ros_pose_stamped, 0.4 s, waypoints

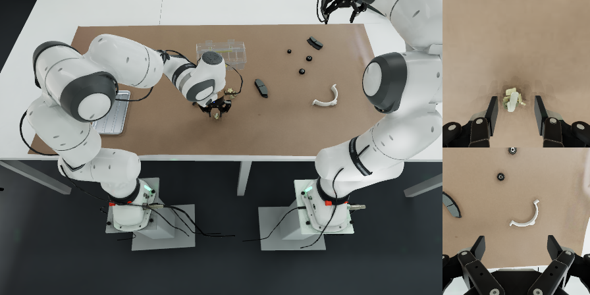R 520 -410 337, -6 -6 -100, -3 -100 6, 87. L 330 51 21, 1 1 -100, 2 100 1, 45. Camera -302 3 987, 43 2 -90, 1 -100 -2
right_pose: {position: {x: 0.5198, y: -0.4097, z: 0.3370}, orientation: {x: 0.999, y: -0.017, z: -0.032, w: 0.030}}
right_gripper: {position: 0.0869}
left_pose: {position: {x: 0.3303, y: 0.0506, z: 0.0209}, orientation: {x: 0.008, y: 1.000, z: 0.004, w: 0.007}}
left_gripper: {position: 0.0454}

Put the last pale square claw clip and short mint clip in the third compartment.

right_pose: {position: {x: 0.5198, y: -0.4097, z: 0.3371}, orientation: {x: 0.999, y: -0.017, z: -0.032, w: 0.030}}
right_gripper: {position: 0.0876}
left_pose: {position: {x: 0.3331, y: 0.0472, z: 0.0143}, orientation: {x: 0.010, y: 1.000, z: 0.002, w: 0.000}}
left_gripper: {position: 0.0458}
